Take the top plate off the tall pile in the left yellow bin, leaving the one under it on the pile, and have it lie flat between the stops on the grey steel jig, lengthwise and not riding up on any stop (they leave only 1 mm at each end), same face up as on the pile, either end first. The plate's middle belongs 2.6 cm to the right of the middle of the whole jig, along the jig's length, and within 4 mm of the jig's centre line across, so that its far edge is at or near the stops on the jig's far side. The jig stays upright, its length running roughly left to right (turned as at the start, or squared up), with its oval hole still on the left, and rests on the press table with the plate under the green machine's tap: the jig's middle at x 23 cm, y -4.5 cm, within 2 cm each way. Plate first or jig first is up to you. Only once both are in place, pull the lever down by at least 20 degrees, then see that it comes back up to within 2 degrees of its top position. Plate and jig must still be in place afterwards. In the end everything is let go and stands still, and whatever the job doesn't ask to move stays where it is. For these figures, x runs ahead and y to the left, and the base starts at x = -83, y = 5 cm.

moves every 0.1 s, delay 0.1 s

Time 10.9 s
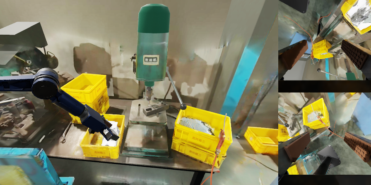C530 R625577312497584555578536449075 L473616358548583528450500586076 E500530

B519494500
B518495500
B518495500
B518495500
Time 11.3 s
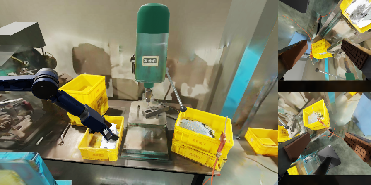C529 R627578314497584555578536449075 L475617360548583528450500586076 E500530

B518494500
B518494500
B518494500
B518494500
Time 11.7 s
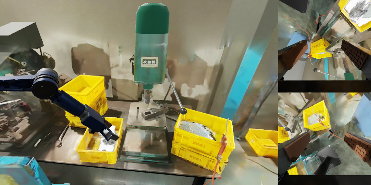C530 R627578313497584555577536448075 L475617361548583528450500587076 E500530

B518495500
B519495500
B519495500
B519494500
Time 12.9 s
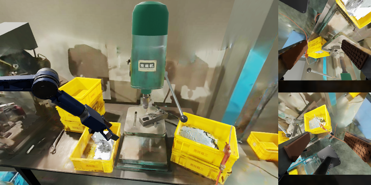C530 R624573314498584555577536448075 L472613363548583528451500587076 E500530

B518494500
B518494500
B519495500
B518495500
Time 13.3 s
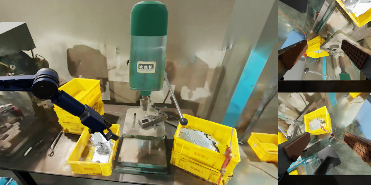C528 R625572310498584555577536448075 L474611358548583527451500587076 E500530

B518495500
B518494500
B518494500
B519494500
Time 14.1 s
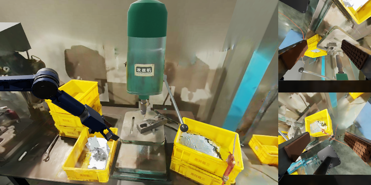C530 R625576313497584555578536449075 L473615359548583528450500586076 E500530

B518494500
B518494500
B518494500
B518494500
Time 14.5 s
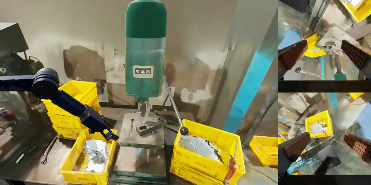C530 R627576309497584555577536448075 L476615357548583528450500587076 E500530

B518495500
B519495500
B519495500
B519494500
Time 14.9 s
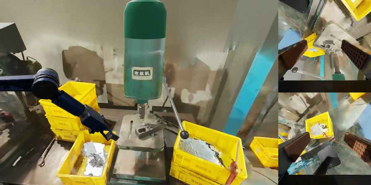C529 R623576310497584555577536448075 L471615357548583528450500587076 E500530

B518494500
B518494500
B518494500
B518495500
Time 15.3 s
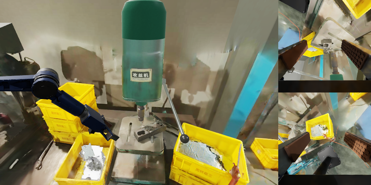C529 R625576310497584555578536449075 L473615357548583528450500586076 E500530

B518495500
B518495500
B518494500
B519494500
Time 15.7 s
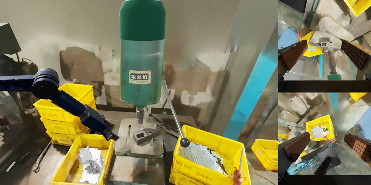C530 R620578314497584555577536448075 L468617362548583528450500587076 E500530

B519494500
B519495500
B518495500
B518495500
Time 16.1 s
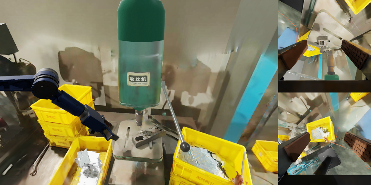C530 R631574312497584555577536448075 L479614359548583528450500587076 E500530

B518494500
B518494500
B518494500
B514496500
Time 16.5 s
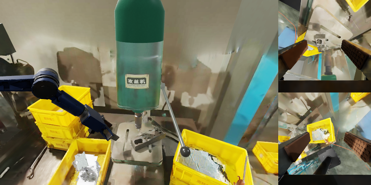C529 R623576312497584555577536448075 L472615359548583528450500587076 E500530

B509497500
hold
hold
hold
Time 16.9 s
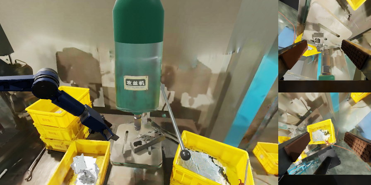C530 R628576312498584555577536448075 L476615360548583528451500587076 E500530

hold
L505506501
L517518504500501500500
L530532504
L538539500500502500500
L538536495
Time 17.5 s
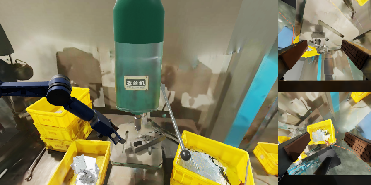C530 R628576312498584555577536448075 L485624362549583527451500587076 E500530

L526524493500502500500
L512510496
L502502499
hold
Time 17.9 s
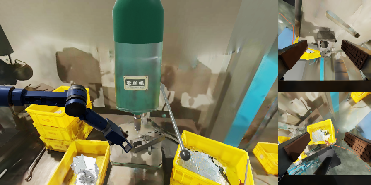C530 R628576312498584555577536448075 L494633360549583526454500589076 E500530

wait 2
L503505503
L506509505
L506510505
L506510504
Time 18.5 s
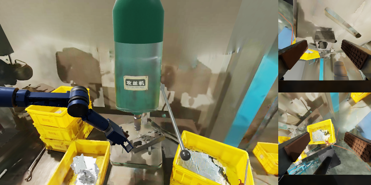C530 R628576312498584555577536448075 L496635362549583526453500588076 E500530

L506511504
L505509502
L505509502
L506510503
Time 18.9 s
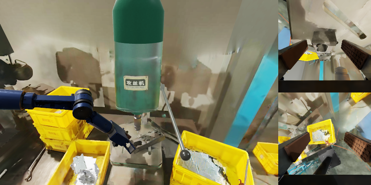C530 R628576312498584555577536448075 L498639363549583526453499588076 E500530

L503506501499500500463
L501501500499500500463
L500500500500500500473
L500500500500500500484
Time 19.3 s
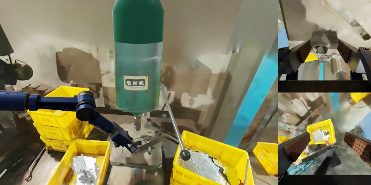C530 R628576312498584555577536448075 L499641364549583526453500588055 E500530

L500500500500500500484
L500500500500500500484
L495500503500503500490
L490500505500506500490
L488500507500506500490
L487500507500506500490
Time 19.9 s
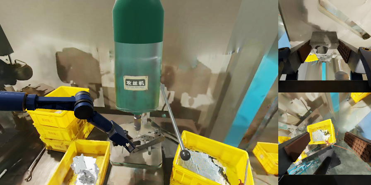C530 R628576312498584555577536448075 L497641365551583523460500591055 E500530

L487501507500507500490
L487501507500506500490
L489500506500504500490
L490500505500505500490
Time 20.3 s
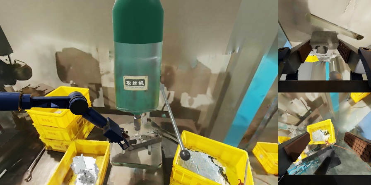C530 R628576312498584555577536448075 L492641367553583518469500595055 E500530

L488500506500507500490
L487500507500507500490
L489501506500506500490
L490500506500506500490
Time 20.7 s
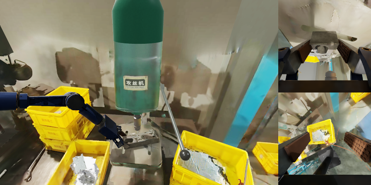C530 R628576312498584555577536448075 L488641369555583512478500598055 E500530

L489500506500506500490
L490500505500505500490
L491500505500505500490
L492500505500504500490
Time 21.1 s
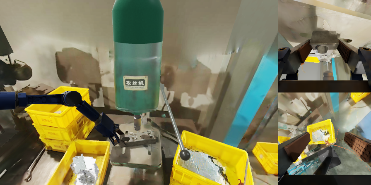C530 R628576312498584555577536448075 L484641372556583507487500599055 E500530

L494500504500503500490
L494500503500503500490
L494500503500503500490
L494501503500503500490
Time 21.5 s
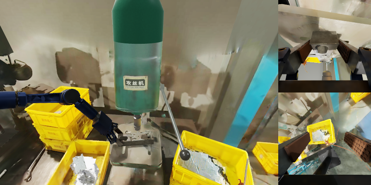C530 R628576312498584555577536448075 L481641373556583504492500600055 E500530

L495501503500503500490
L496500503
L496500502500502500490
L496500502
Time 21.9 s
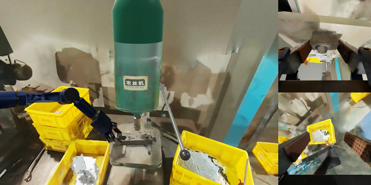C530 R628576312498584555577537448075 L479641374556583502496500600055 E500530

L496500502500502500490
L496500502
L498500502
L498501501500501500490
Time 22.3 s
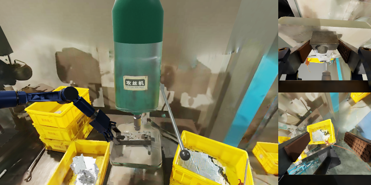C530 R628576312498584555577536448075 L478641375556583501499500600055 E500530

L498500501
L498500501500501500490
L497501501
L497500502500502501490
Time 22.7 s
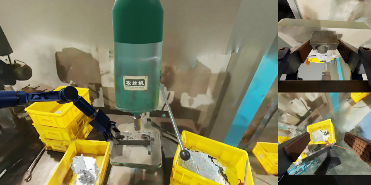C530 R628576312498584555577536448075 L477641375556583500500500600055 E500530

L498500502
L499500501
L498500501500501500490
L497500501
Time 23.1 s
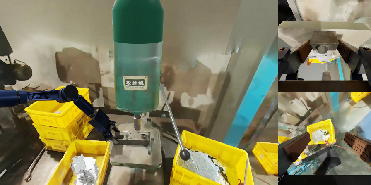C530 R628576312498584555577536448075 L476641376556583499503500600055 E500530

L497500501500501500490
L498500501
hold
hold
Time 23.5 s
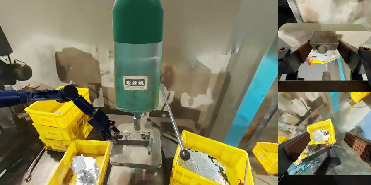C530 R628576312498584555577536448075 L475641376556583498504500600055 E500530

hold
hold
L499500501500501500517
L500500500500501500517
L500500500500500500515
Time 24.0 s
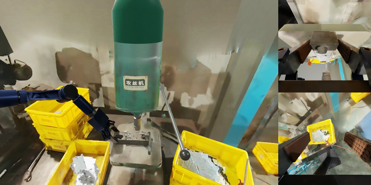C530 R628576312498584555577536448075 L475641376555583498504500600062 E500530

hold
hold
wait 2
L498494500
L495487500
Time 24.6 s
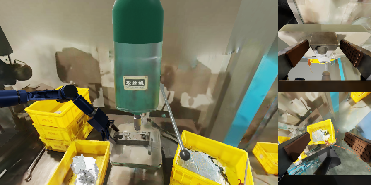C530 R628576312498584555577536448075 L474641376555583497504500600071 E500530

L488481501
L483478501
L481480501
L481483501
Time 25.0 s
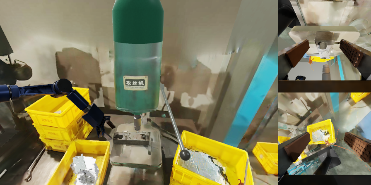C530 R628576312498584555577536448075 L469633376555583497504500600071 E500530

L485489501
L489492501
L495496501
hold
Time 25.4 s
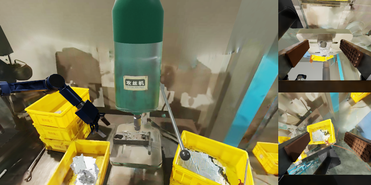C530 R628576312498584555577536448075 L463629376555583498504500600071 E500530

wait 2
L499501499
L495505499501504501500
L489511498501508502500
L484515498501511503500
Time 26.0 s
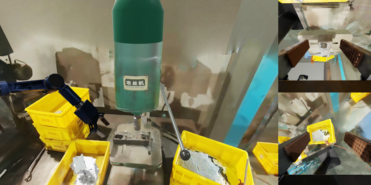C530 R628576312498584555577536448075 L461630376554584496509499600071 E500530

L481519495502514504500
L478521494502516504500
L474522492501518504500
L472523489500519503500
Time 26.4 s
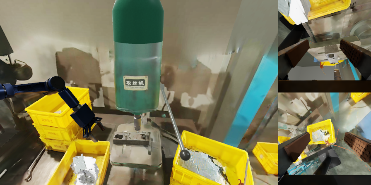C530 R628576312498584555577536448075 L452638374547587486532497595071 E500530

L472522488499520502500
L471521486498520502500
L472519485498520500500
L473516484497519499500
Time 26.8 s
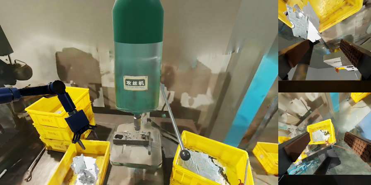C530 R628576312498584555577537448075 L439647368538588472560500580071 E500530

L475514485497518498500
L478511485497516497500
L481509486497513498500
L485506489497511498500
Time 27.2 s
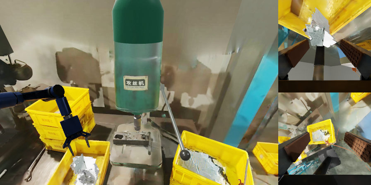C530 R628576312498584555577537448075 L429652361532585459579500561071 E500530

L490504492497508498500
L495503495499504499500
L498501498
hold
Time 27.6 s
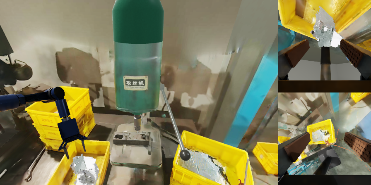C530 R628576312498584555577537448075 L425654358529583453585500552071 E500530

hold
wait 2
L500503501500500500493
L500506501500500501493
L500506501500500501495
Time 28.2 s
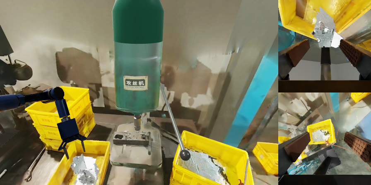C530 R628576312498584555577537448075 L425654358529583453585500552067 E500530

L500505500
L499504500
L500504501
L500503501
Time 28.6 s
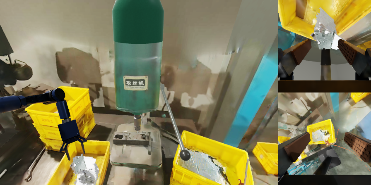C530 R628576312498584555577537448075 L424656358528584453585501552063 E500530

L500502500500499501500
L500503500
L500503500
L500503500
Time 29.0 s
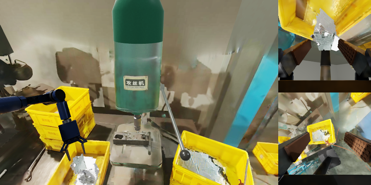C530 R628576312498584555577537448075 L424658358528584453585501553063 E500530

L500502500
L500502500
hold
L500502500
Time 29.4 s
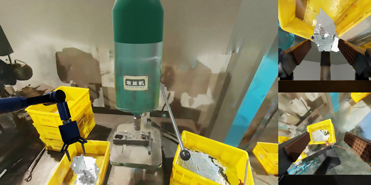C530 R628576312498584555577537448075 L424659358528584453585501553063 E500530

L500502500
L500502500
L500503500
L500503500
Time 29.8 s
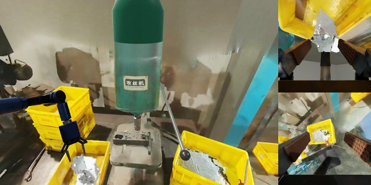C530 R628576312498584555577537448075 L424659358528584453585501553063 E500530

L500502500
L500502500
hold
hold
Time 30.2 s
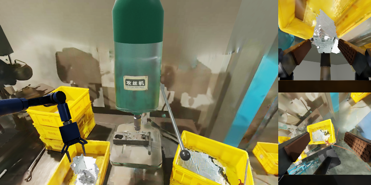C530 R628576312498584555577537448075 L424660358528584453585501553063 E500530

hold
hold
hold
hold
L500499500
hold
hold
hold
hold
L501498500
L501498500
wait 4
L500500500500500500476
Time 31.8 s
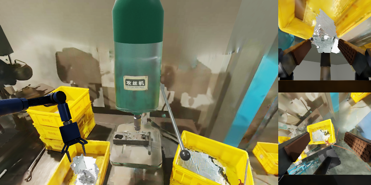C530 R628576312498584555577537448075 L425660358528584453585501553063 E500530

L500500500500500500476
L500500500500500500485
L500500500500500500491
L500500500500500500491
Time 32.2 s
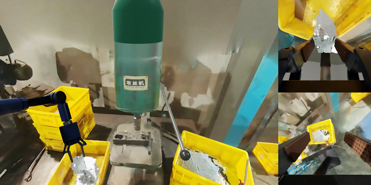C530 R628576312498584555577537448075 L425660358528584453585501553049 E500530

L500500500500500500491
L500491501
L500482500
L505478504500495500490
L510477507501490501490
L514479509501486501490
